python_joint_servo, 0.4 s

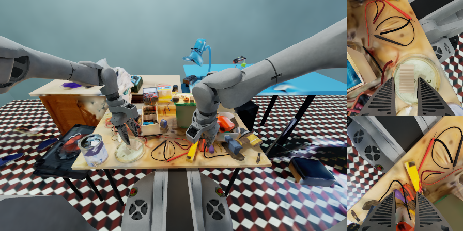R joints 22 -36 -125 -128 -2 -46 62, 227 -120 110, 30 -13 -94, 67 74 11, 52. L joints -13 40 129 -64 -30 -11 -64, 295 238 60, -9 -20 -98, -92 40 0, 58. Base. Camera -237 24 596, 81 -1 -58, -1 -100 1
right.servo_j([0.391, -0.628, -2.177, -2.227, -0.034, -0.797, 1.078])
right.gripper.move(0.052)
left.servo_j([-0.231, 0.695, 2.253, -1.125, -0.531, -0.194, -1.122])
left.gripper.move(0.058)
base.move(0.000, 0.000, 0.000)

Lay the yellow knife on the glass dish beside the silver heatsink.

right.servo_j([0.417, -0.501, -2.217, -2.218, -0.041, -0.795, 1.053])
right.gripper.move(0.053)
left.servo_j([-0.326, 0.759, 2.253, -1.226, -0.621, 0.009, -1.135])
left.gripper.move(0.060)
